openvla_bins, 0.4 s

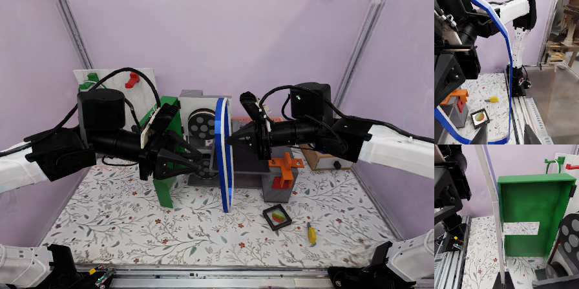R 34 -11 500, -96 11 26, 14 -62 77, 2. L -46 32 410, 97 22 -1, -15 62 -77, 35. Camera 647, -1 -77 -64

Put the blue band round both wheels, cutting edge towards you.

128 128 128 128 128 128 0 118 125 128 128 129 128 96
